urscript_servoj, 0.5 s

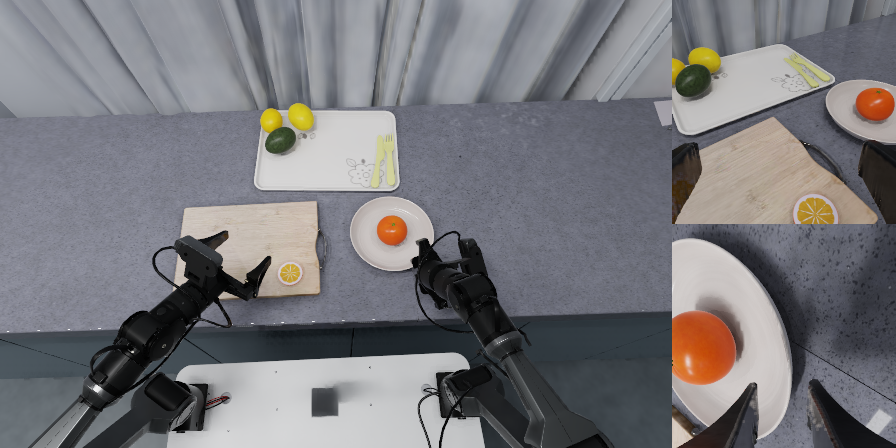R joints 19 58 -39 0 45 92, 239 -219 66, 52 16 -84, -79 -27 -55, 28. L joints -32 46 -36 -9 15 5, 239 133 195, 79 -54 -29, -56 -83 0, 97. Camera -92 -36 896, 47 -1 -88, -4 -100 -1
servoj([0.3298, 1.0055, -0.6804, -0.0053, 0.7865, 1.6031]) # right
rq_move(184) # right
servoj([-0.5664, 0.7978, -0.6345, -0.1648, 0.2591, 0.0797]) # left
rq_move(8) # left

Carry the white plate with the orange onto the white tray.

servoj([0.3378, 1.0157, -0.6777, 0.0120, 0.7798, 1.5920]) # right
servoj([-0.5654, 0.8210, -0.6125, -0.0888, 0.2173, 0.0087]) # left
rq_move(6) # left
